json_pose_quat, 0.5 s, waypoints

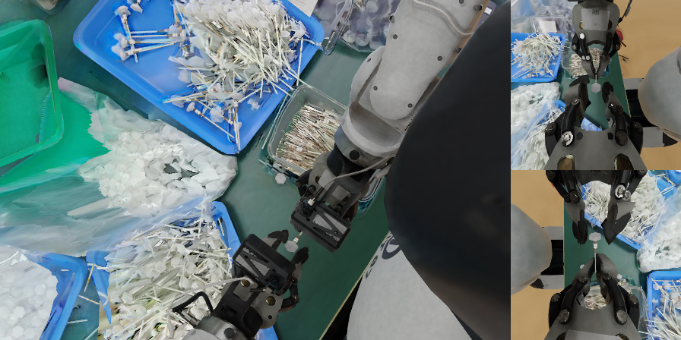R 203 -18 124, 1 71 -71, 100 -2 0, 1. L 204 23 147, -2 -92 -39, -100 2 0, 22. Camera 200 111 1078, 11 -16 -98, -82 -57 0
{"right": {"position": [0.203, -0.018, 0.124], "rotation": [0.270, -0.660, -0.646, -0.272], "gripper": 0.001}, "left": {"position": [0.204, 0.023, 0.147], "rotation": [0.393, 0.585, -0.595, 0.386], "gripper": 0.022}}

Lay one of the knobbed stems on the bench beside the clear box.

{"right": {"position": [0.208, -0.051, 0.120], "rotation": [0.241, -0.669, -0.660, -0.244], "gripper": 0.000}, "left": {"position": [0.202, 0.027, 0.149], "rotation": [0.380, 0.585, -0.614, 0.369], "gripper": 0.023}}
